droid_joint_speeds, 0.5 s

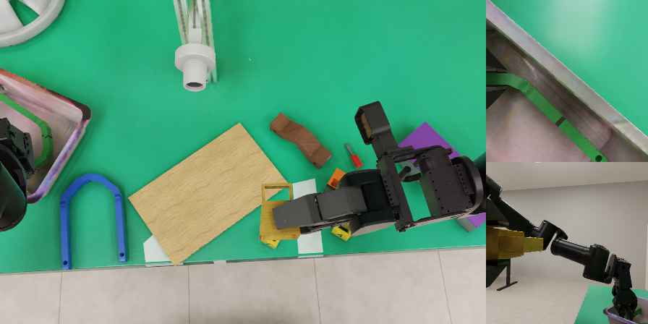R joints -42 -52 51 -91 -150 71 3, 347 -53 334, -17 99 -1, 2 0 -100, 36. L joints -44 44 -56 -67 153 -29 69, 543 421 37, 13 13 -98, 97 18 15, 12. Camera 207 4 978, 33 -1 -94, -4 -100 0

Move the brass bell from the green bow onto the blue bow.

[-0.01, 0.00, 0.02, 0.00, 0.00, -0.01, 0.02, 0.79, 0.01, -0.02, 0.00, 0.05, 0.00, 0.02, -0.03, 1.00]
